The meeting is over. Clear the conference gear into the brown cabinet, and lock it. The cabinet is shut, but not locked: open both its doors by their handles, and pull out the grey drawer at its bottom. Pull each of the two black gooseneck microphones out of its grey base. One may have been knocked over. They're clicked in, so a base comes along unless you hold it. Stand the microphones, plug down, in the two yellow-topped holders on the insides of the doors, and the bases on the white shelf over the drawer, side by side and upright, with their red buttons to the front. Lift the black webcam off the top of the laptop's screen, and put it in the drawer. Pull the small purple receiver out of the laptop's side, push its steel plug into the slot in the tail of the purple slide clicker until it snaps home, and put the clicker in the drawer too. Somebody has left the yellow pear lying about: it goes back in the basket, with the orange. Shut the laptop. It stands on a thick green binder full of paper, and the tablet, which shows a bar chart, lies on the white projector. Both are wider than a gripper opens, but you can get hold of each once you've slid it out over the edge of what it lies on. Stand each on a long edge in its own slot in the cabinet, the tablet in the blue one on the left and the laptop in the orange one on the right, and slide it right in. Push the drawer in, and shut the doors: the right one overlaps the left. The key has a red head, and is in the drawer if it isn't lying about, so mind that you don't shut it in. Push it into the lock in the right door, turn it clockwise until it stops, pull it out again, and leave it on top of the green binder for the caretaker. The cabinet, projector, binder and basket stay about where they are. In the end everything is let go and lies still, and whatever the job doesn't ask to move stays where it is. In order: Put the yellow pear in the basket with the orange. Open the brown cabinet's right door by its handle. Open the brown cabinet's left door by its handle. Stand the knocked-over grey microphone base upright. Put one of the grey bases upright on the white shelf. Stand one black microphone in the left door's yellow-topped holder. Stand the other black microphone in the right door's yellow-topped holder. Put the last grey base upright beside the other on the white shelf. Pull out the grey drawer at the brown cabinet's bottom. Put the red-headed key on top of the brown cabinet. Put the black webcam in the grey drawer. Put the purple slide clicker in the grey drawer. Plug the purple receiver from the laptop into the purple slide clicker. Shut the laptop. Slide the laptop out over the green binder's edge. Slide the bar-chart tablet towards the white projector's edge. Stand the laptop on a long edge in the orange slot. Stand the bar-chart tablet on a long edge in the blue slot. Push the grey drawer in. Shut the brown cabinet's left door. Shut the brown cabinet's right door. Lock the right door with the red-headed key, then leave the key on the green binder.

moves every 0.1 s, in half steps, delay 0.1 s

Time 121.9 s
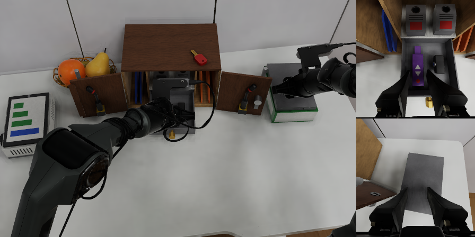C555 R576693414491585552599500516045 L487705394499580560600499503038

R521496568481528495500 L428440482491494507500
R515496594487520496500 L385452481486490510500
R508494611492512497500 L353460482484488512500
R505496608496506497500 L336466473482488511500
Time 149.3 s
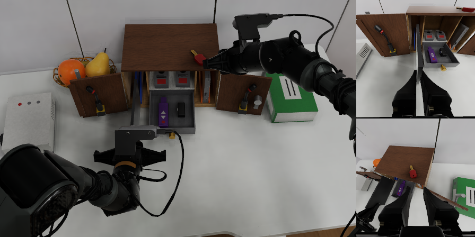C555 R529661407473578556595513528028 L470698370499544590600499501007

R599580554462528461500 L498504498
R566582531472522475500
R538580514480516487500
R512568500487508496500
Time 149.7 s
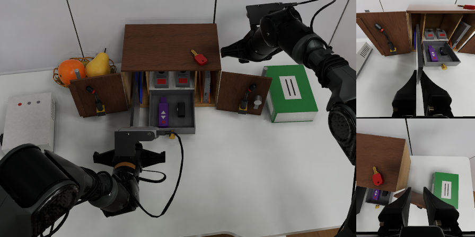C555 R542671416494588547599498515028 L470698370499545589600499501007

R499556494490504498500
R493542493494502501500
R491534491494502501500
R491530491494502501500
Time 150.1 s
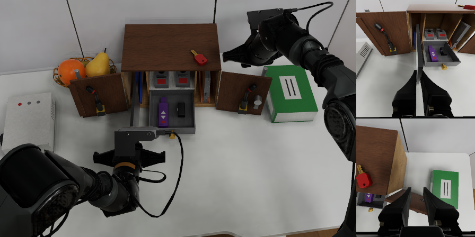C555 R543674416496589546599497514028 L470698370499545589600499501007

R491530491493502503500
R489530490493502503500
R489530490493502503500
R491524491493502503500
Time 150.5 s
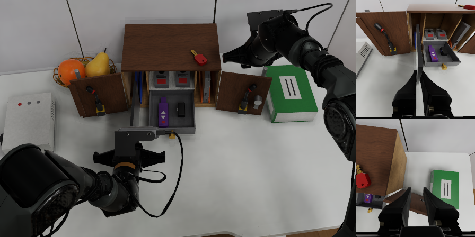C555 R544676416496589545599497514028 L470698370499545589600499501007

R491514492
R492506497
R494502497
hold
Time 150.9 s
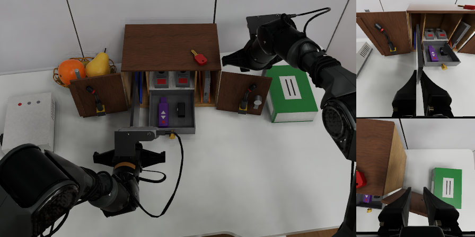C555 R543678415496590544599499513028 L470698370499545589600499501007

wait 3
L501500504
L501502508
L502500514
L503498521
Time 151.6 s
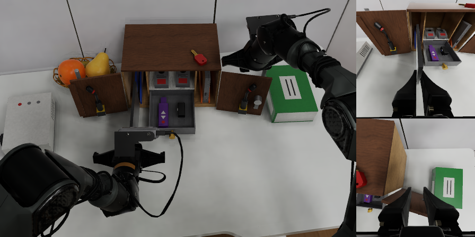C555 R543678415495590543599499513028 L469699370499546589600499502007

L505494521
L505494521
L505494521
L505494521
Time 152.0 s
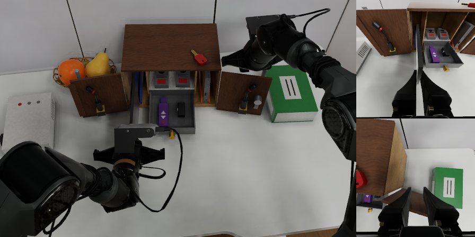C555 R543678415495590543599499513028 L469699372499546589600498502007

L505494521
L504494523
L505496521
L505494519
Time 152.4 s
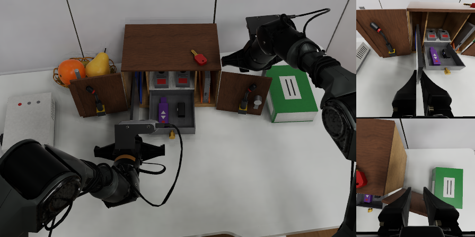C555 R543678415495590543599499513028 L469700375499546589600498502007

L505494519
L504494515
L504494511
L505494509
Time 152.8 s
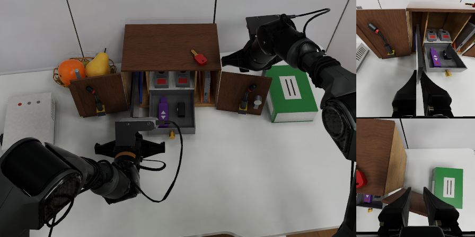C555 R543678415495590543599499513028 L469700376499546589600498502007

L505492507
L505492507
L505492507
L503492507
L503494505
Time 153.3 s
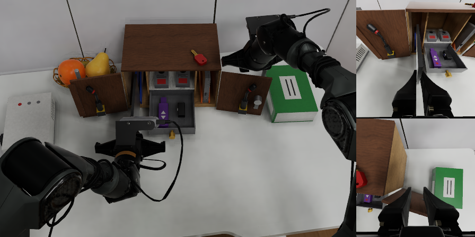C555 R543678415495590543599499513028 L469699377499546589600499502007

hold
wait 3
L499500508
L499500518
L500500538
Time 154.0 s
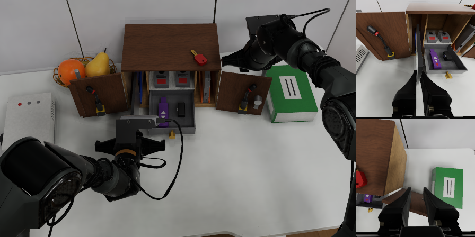C555 R543678415495590543599499513028 L470699379499545589600498502007

L501500555502500500495
L501502569
L500502575
L500502577
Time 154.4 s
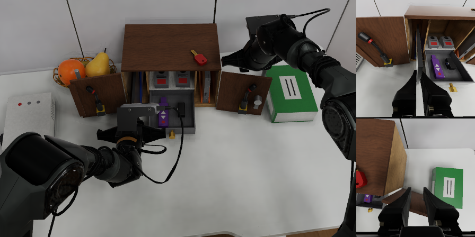C555 R543678415495590543599499513028 L469699389498544590600498503007

L500502577
L500504575
L500504573500500502495
L498504561
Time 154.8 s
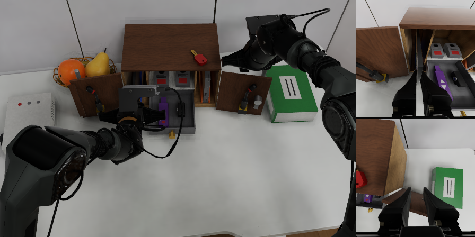C555 R543678415495590543599499513028 L469699403499544590600498502007

L498506550
L498506536
L497506528
L498506522
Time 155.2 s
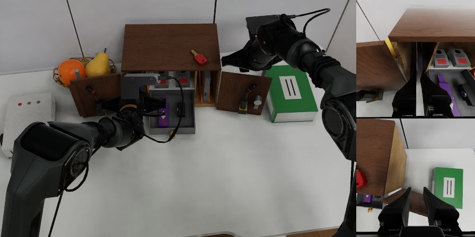C555 R543678415495590543599499513028 L469700410498544590600499502007

L499504520
L497504516
L498504512
L499502506
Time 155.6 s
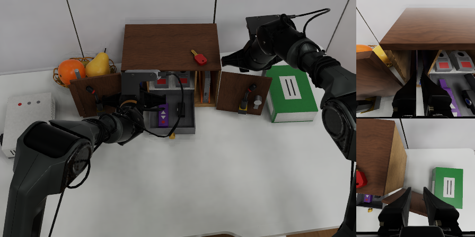C555 R543678415495590543599499513028 L469700413498544590600499502007

hold
hold
hold
hold
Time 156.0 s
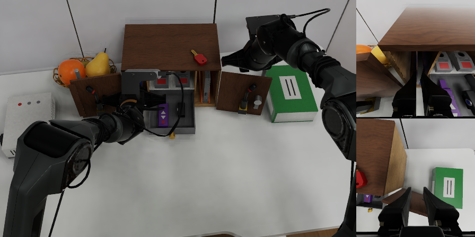C555 R543678415495590543599499513028 L469700413498544590600499502007

L500502502500498498523
L500502502500500500523
L500504500500500500516
L496508497
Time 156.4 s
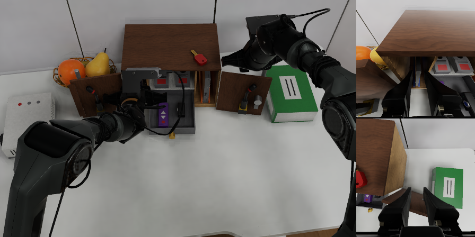C555 R543678415495590543599499513028 L470699414499543590600498502028

L497510495
L497508495
L496508497
L498504488
L500502476
L502496450
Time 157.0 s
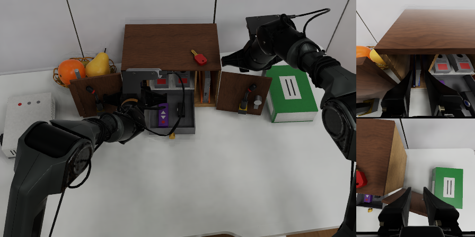C555 R543678415495590543599499513028 L469701413498544590600500502028

L507482432
L524478405501498494500
L541480385
L556496365501500496500
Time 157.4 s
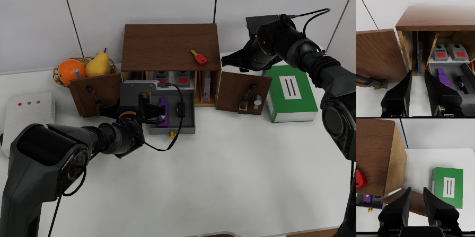C555 R543678415495590543599499513028 L470699399498545589600501502028

L562510356
L572528370504498499500
L579540387506498499500
L583546438511498496500
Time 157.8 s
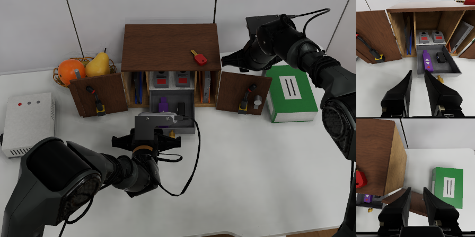C555 R543678415495590543599499513028 L482702378498543590600502501028

L583554477509498495500
L560542520507496493500
L539526545505496493500
L519512560503496494500
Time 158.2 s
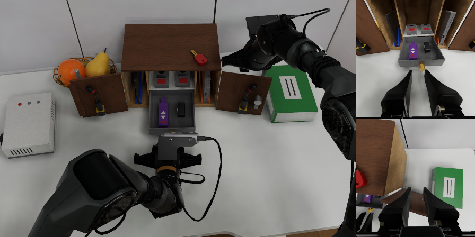C555 R543678415495590543599499513028 L493710378499539592600501501028

L507506570
L499504579
L500502585
L502500587
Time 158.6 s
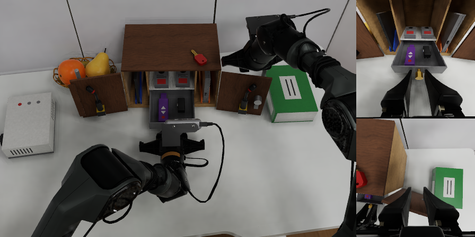C555 R543678415495590543599499513028 L493711390497538593600499504028

L504498590
L503498584
L504496578500504500500
L504498561
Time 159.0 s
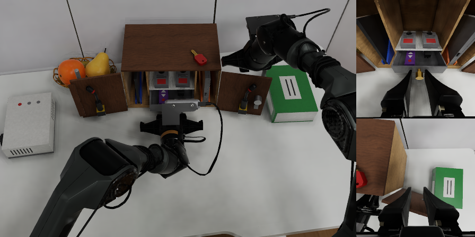C555 R543678415495590543599499513028 L493711405497537593600499503028

L506498550
L506498537
L507496530
L507498521
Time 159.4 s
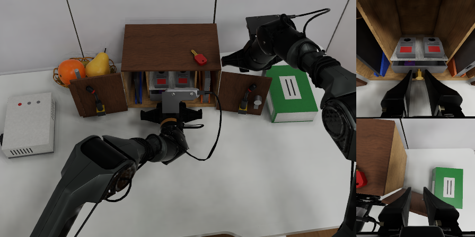C555 R543678415495590543599499513028 L492711412498537593600500503028

L508498515
L507498509
L507498505
L508498501
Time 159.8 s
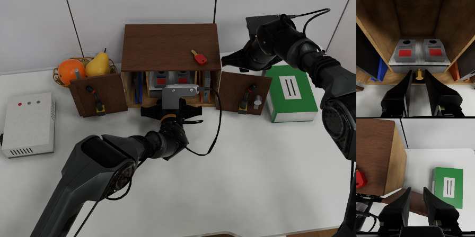C555 R543678415495590543599499513028 L492711414498537593600500503028

L508498501
L508498501
L508498501
L506498501
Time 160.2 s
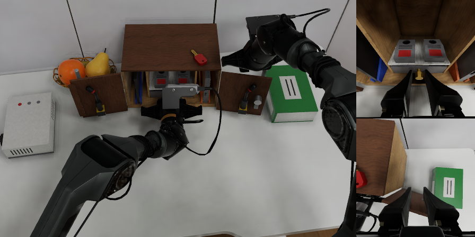C555 R543678415495590543599499513028 L493711414498538593600499502028

L504498501
hold
hold
hold
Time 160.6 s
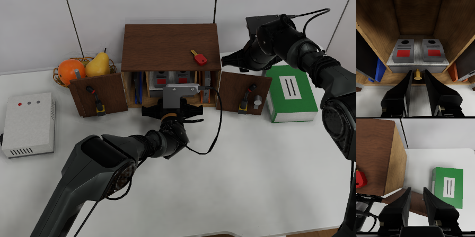C555 R543678415495590543599499513028 L493711414499538592600499502028

L502496486
L502492474
L502478450
L505462430501502496500
L509422431502510488500
L509392443501518480500
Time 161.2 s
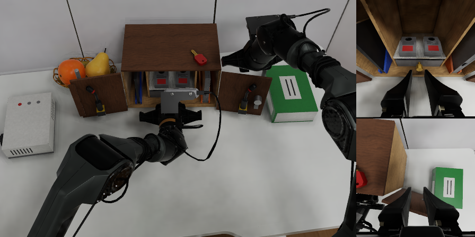C555 R543678415495590543599499513028 L492708406499540591600498502028

L500362451498524475500
L493352454494530473500
L486354459490534474500
L485362465486538475500
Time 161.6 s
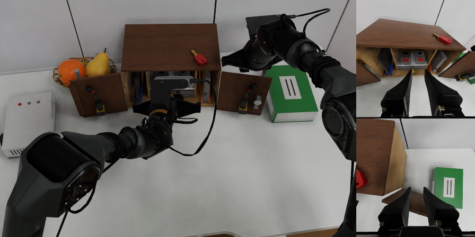C555 R543678415495590543599499513028 L493685399517540590598484489028

L468382483478536486500
L461404494472536496500
L462438500477524502500
L430456505473508514500
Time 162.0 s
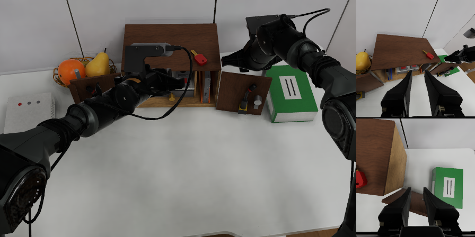C555 R543678415495590543599499513028 L486663398539548579592471472028

L395466509470496525500
L372492528466484533500
L361514544466476533500
L363548555466470533500
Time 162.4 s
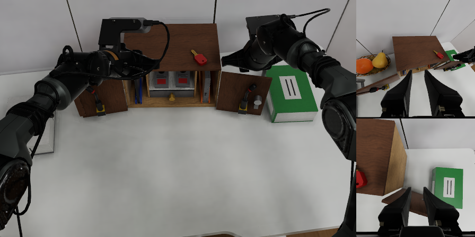C555 R543678415495590543599499513028 L468658403526564572596482481028

L365580559462468532500
L379588547467468527500
L393584535474470524500
L431572513483480516500
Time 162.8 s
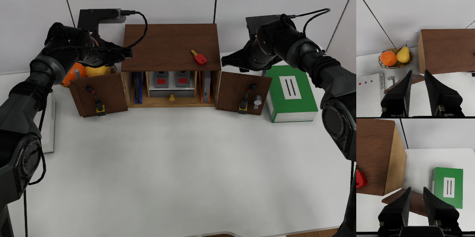C555 R543678415495590543599499513028 L451669410507578562600494497028

L462562500492488509500
L488544472497500504500
L502534452500506502500
L513516433502512500500
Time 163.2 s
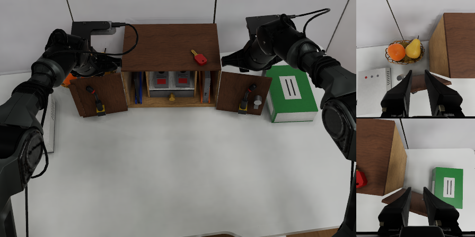C555 R543678415495590543599499513028 L443679408499582557600499503028

L523508423502516500500
L545512422500520502500
L563514425498522502500
L581514438498524502500
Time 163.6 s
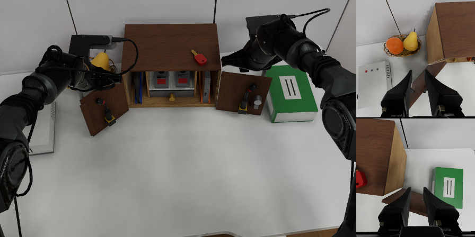C555 R543678415495590543599499513028 L446678398503581559600500496028

L589514450498526502500
L596512471498526502500
L597508487498526500500
L595504511500524500500
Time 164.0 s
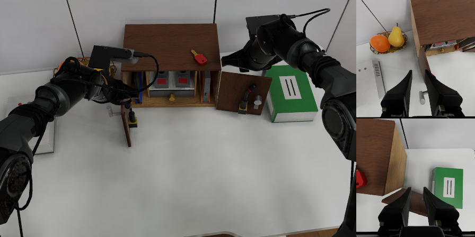C555 R543678415495590543599499513028 L460679391510581557598500482028

L593504529500520500500
L579504539498516500500
L564504541498512500500
L547504536498510500500
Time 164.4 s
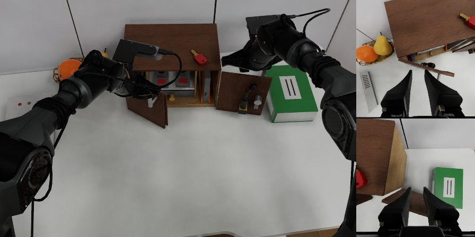C555 R543678415495590543599499513028 L472679398515581556596501473028

L533502532500508500500
L524504524
L519502517
L515502508
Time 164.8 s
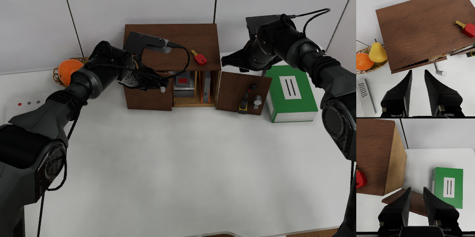C555 R543678415495590543599499513028 L475679402516582555596501470028

L512502504
L512502502
L512502502
L512502502
L512502502
L510502504
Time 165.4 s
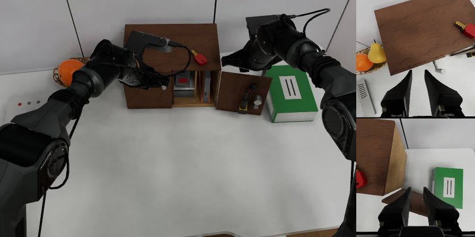C555 R543678415495590543599499513028 L475679402516582555595501470028

L508500503
L506498503
L504498503
L502496502
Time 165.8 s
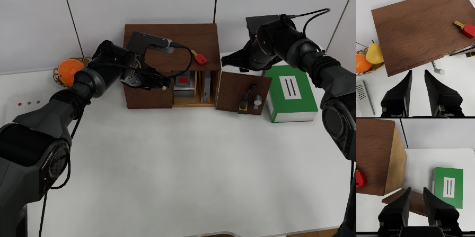C555 R543678415495590543599499513028 L476680402517582554595501469028

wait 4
R500500498 L501492494
R501500496 L500484488
R500500476500496500500 L486480471
R499498459500494502500 L469478454503498505500
R490496438502486502500 L431502440504496511500
R480498422500482500500 L399526433507496517500
